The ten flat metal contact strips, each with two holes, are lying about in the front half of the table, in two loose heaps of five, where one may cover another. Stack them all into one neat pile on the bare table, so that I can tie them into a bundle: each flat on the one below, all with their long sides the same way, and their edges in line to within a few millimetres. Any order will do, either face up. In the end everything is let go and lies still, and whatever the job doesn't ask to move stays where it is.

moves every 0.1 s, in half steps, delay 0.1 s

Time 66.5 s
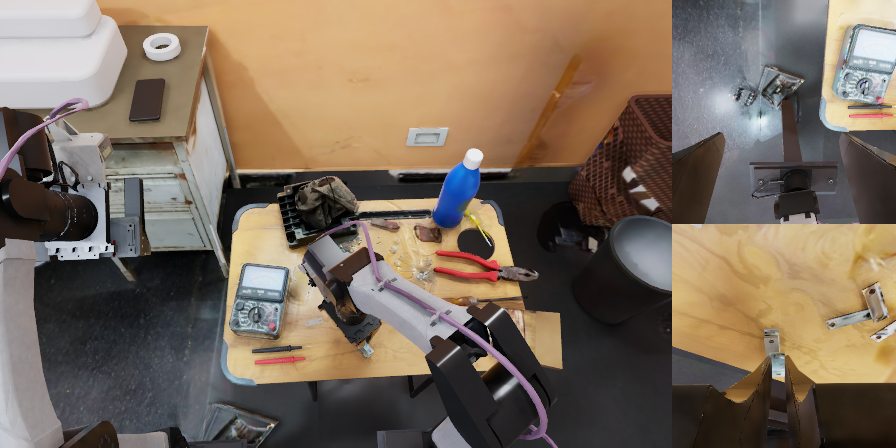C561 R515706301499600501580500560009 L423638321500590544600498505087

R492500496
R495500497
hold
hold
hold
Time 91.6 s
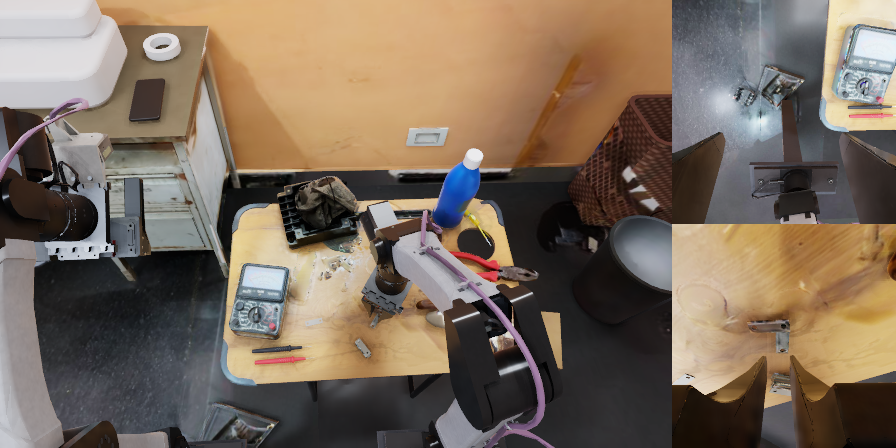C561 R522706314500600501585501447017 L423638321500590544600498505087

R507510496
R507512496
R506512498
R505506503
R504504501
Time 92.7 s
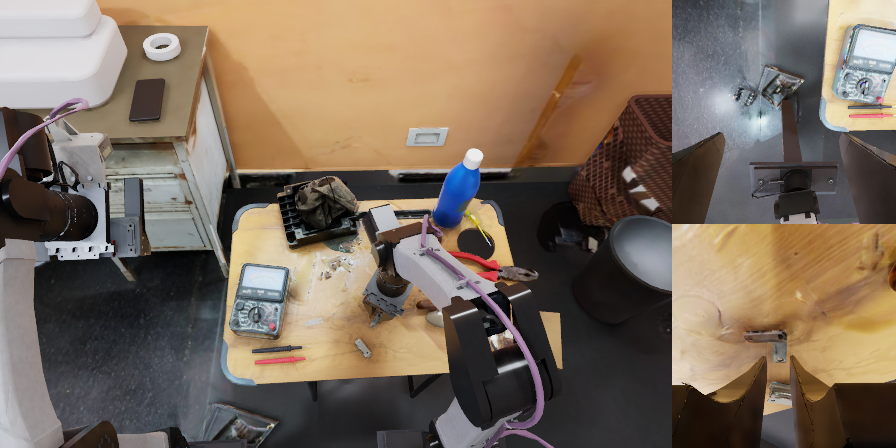C561 R523708314500600501584501446017 L423638321500590544600498505087

hold
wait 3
R501506502
R501512502
R502514499
R501512497
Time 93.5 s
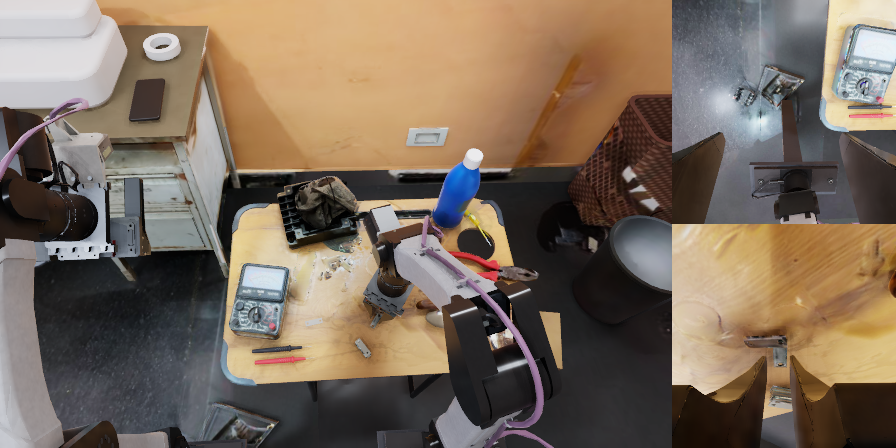C561 R523709314500600502584501445017 L423638321500590544600498505087

R502510499
R500506500
hold
hold
hold
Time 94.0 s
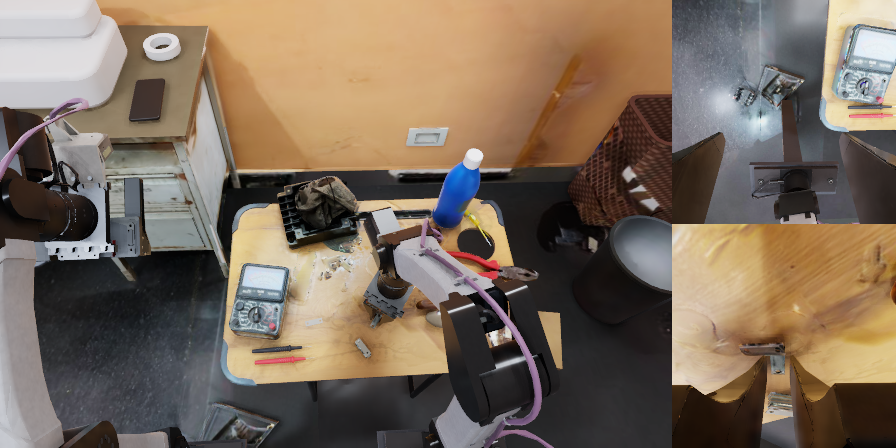C561 R523711314500600501584501445017 L423638321500590544600498505087

hold
R500500500499500498483
R500500500499500498483
R500500500499500498491
R498500501498500501491
R498500501498500501491
R495480516507500502491
R491462530514500504491
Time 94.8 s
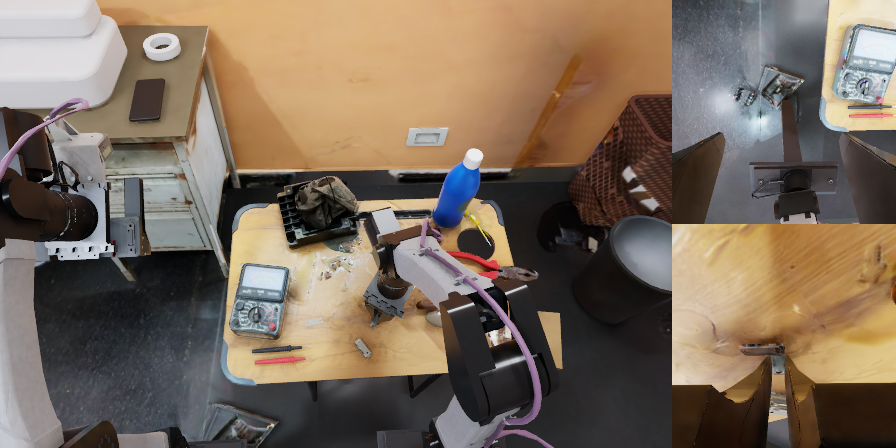C561 R523711314500600501584501445009 L423638321500590544600498505087

R487434525514484504491
R483410514514470504491
R487422512515424501491
R486444517519384500491
R492468513516356497491
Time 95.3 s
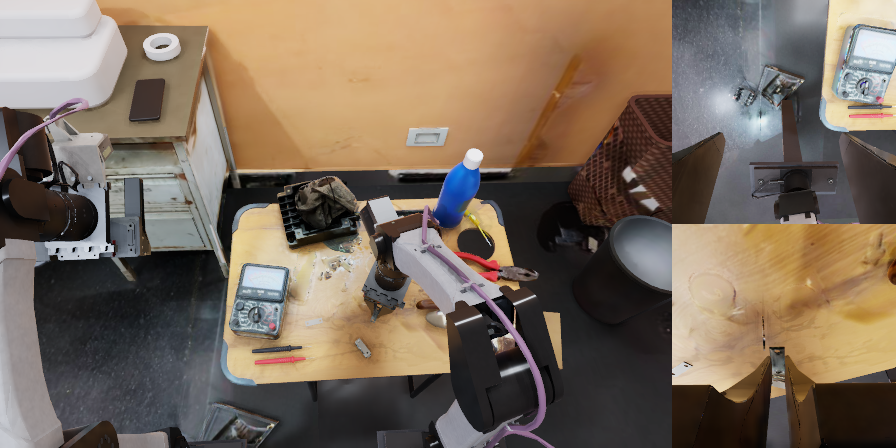C561 R522703315499600502589502454009 L423638321500590544600498505087

R499476509510342493491
R487476485509374495491
R473478462505406496491
R465478444504438499491
R477476453504460499491
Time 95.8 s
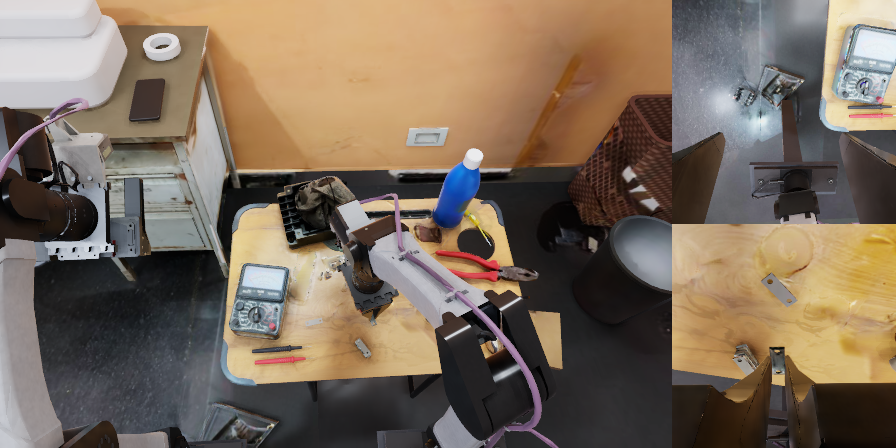C561 R518701311497600504593501536009 L423638321500590544600498505087

R484482457504468501491
R489488459504470499491
R491492457502470499491
R491490465504474499491
R498496480502482499491
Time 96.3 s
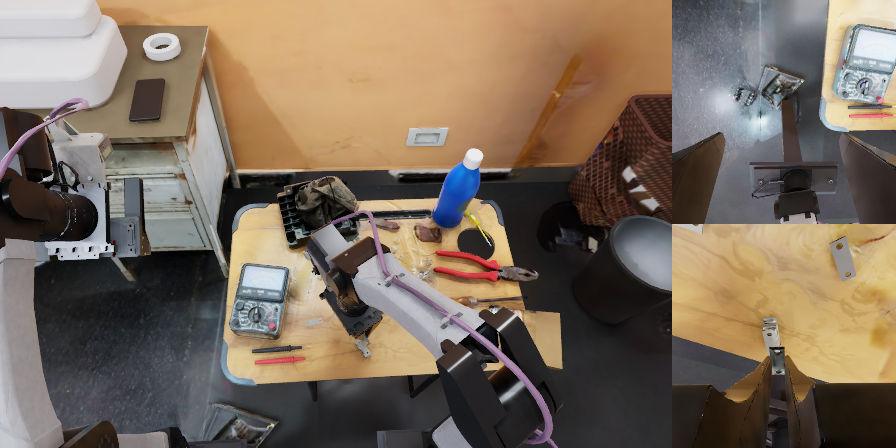C561 R515701303498600502585501552009 L423638321500590544600498505087

R501500489502488499491
R505504494502492499491
R505510494499494498491
R503512497499494498491
R502512499
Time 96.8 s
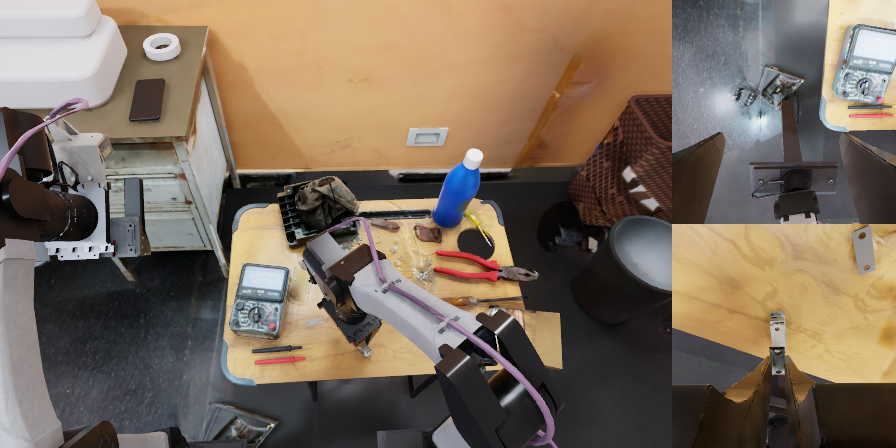C561 R515702300499600500582501557009 L423638321500590544600498505087

R501514497
R501508497
R501504497
hold
hold
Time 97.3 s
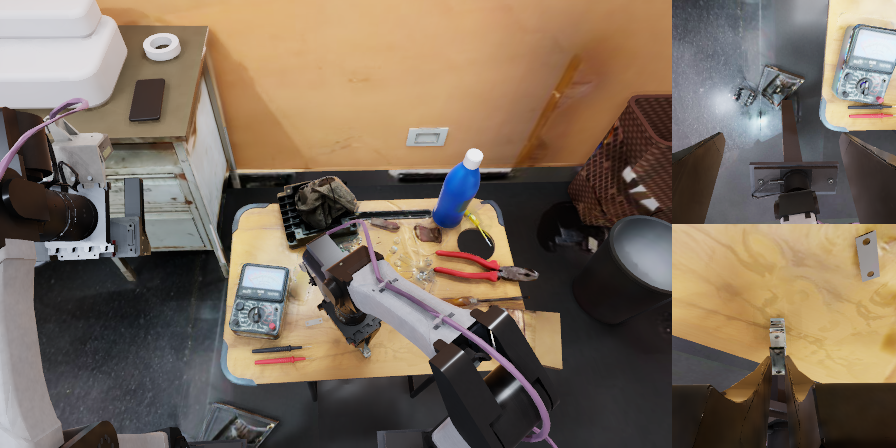C561 R515704300500600499582501557009 L423638321500590544600498505087

R501506497502492499491
R502510499502492499491
R502510499502494499491
R502508499
R502506499
hold
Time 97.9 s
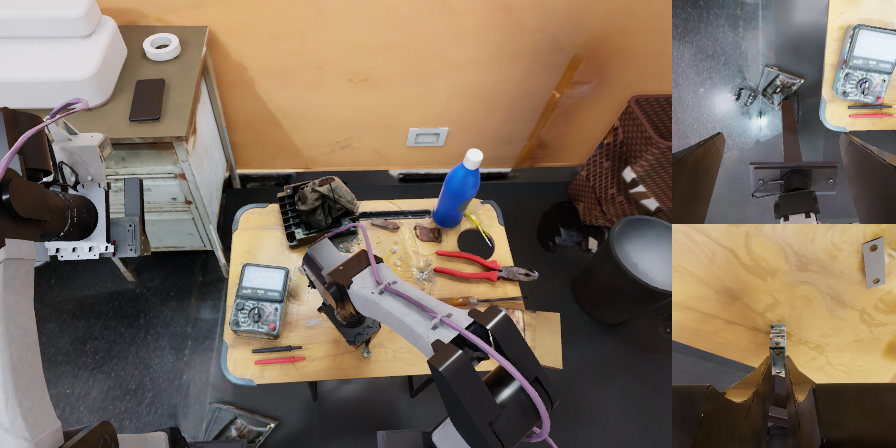C561 R515705300499600500581501559009 L423638321500590544600498505087

hold
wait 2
R501500502502498499516
R501500502502498499516
R503500501502500499513
hold
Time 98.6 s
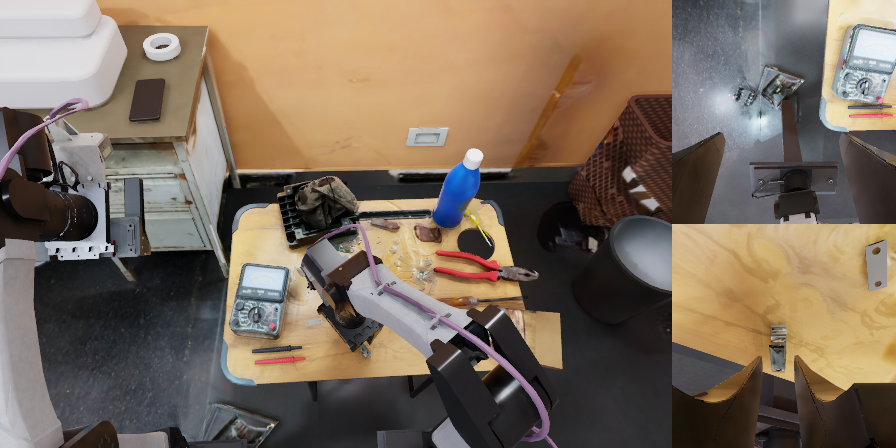C561 R515706299499600500580501560024 L423638321500590544600498505087

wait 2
R492480513506500505500
R483460524513500508500
R482450531513486508500
R482440537513472508500
R490454560510464505492
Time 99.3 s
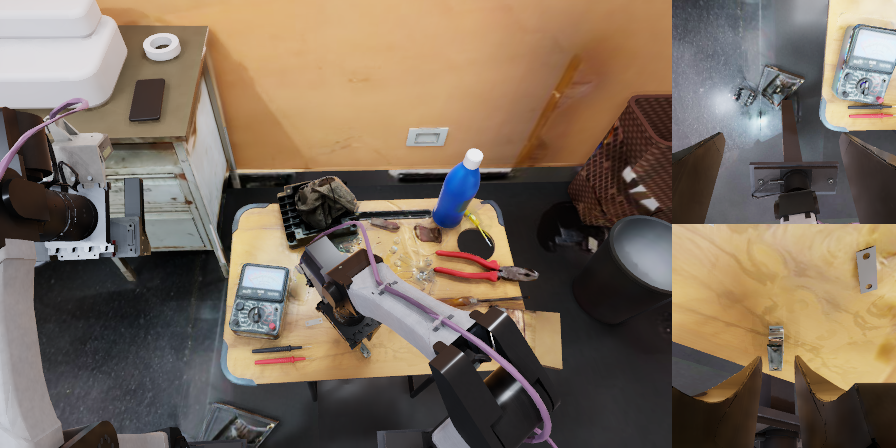C561 R514704301498600503578500562024 L423638321500590544600498505087

R494472582507464502492
R499488595504466499495
R507498569499474498500
R508506558499472498500
R505506555499472498500
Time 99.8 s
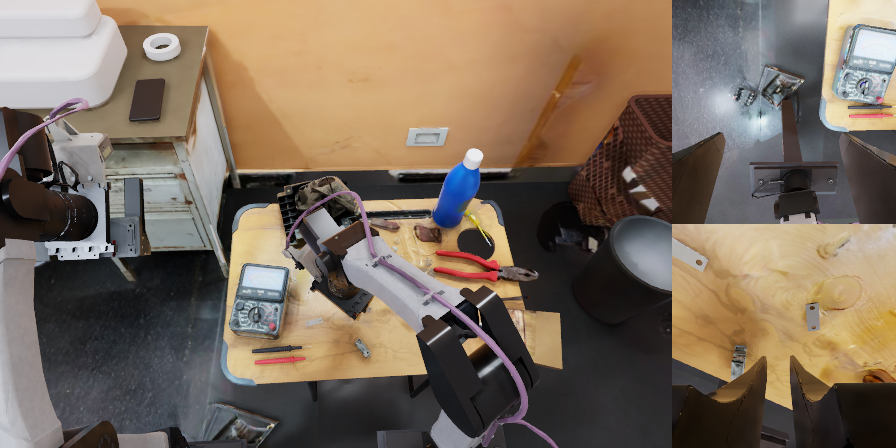C561 R513701314497600505565498576017 L423638321500590544600498505087

R504510558499474498500
R503510549499478498500
R505508530498486501500
R505508517498492501500
R505508509
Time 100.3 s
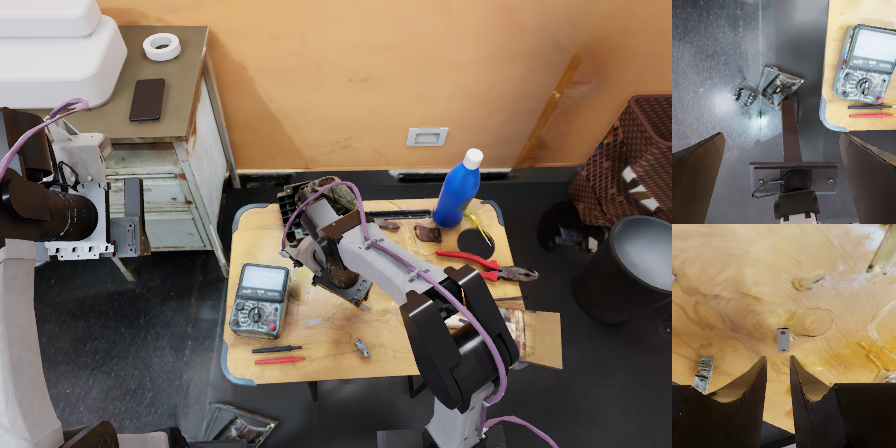C561 R515705321499600502553499585017 L423638321500590544600498505087

R504512505498498501500
R506514498
R510518493495502497500
R508518493495502497500
R506518498
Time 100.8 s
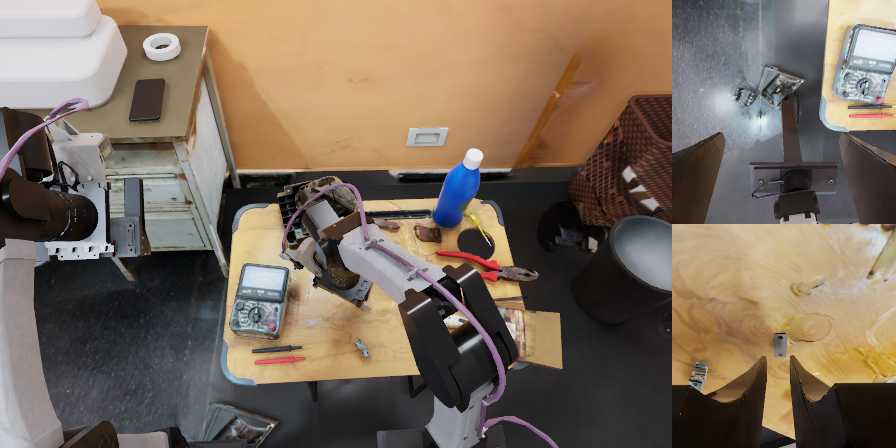C561 R515707321499600502551499586017 L423638321500590544600498505087

R506514500
R506510498
R506506498
R504506499
R504506501
R504506501
R504506501
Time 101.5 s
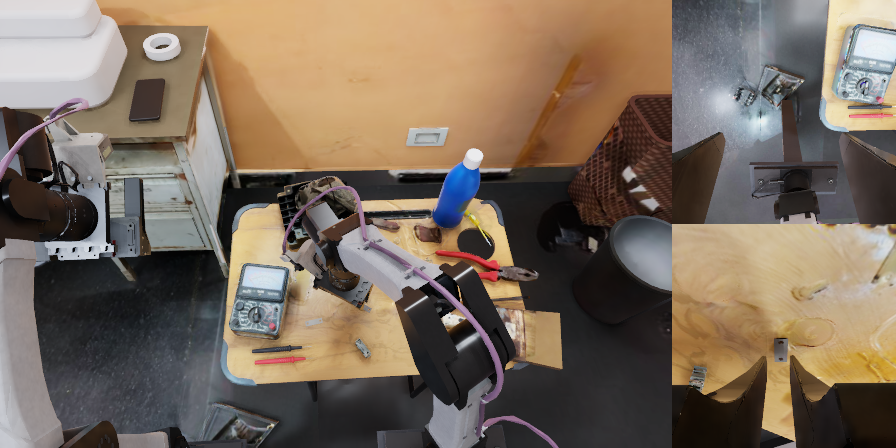C561 R516708321500600501551499586017 L423638321500590544600498505087

R504502501
R502500499
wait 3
R491480511506500505500
R484458524513500508500
R486448523513500508500
R486440523513500508500
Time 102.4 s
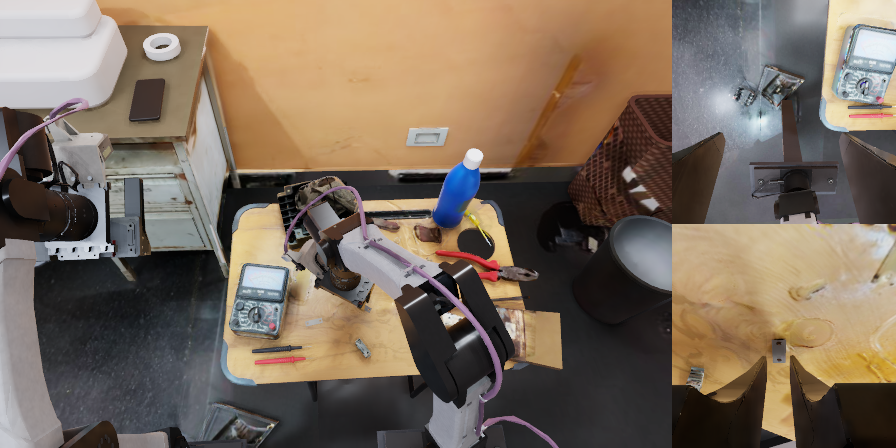C561 R516708321500600501552499586017 L423638321500590544600498505087

R476434518513486508500
R468434510513472507500
R443448499510460505500
R421464489508452504500
R415478485505450503500
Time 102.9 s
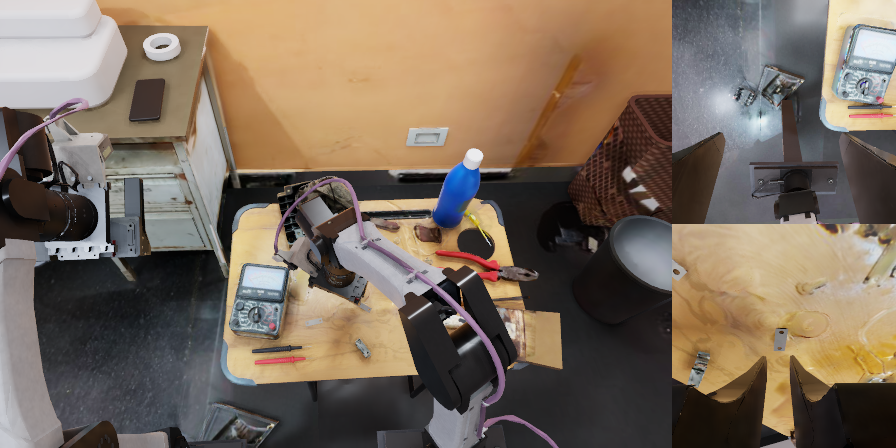C561 R512703321499600502541498591017 L423638321500590544600498505087

R421490483503452501500
R428498485502452499500
R432498484502452499500
R435494487503452501500
R438494488503452501500
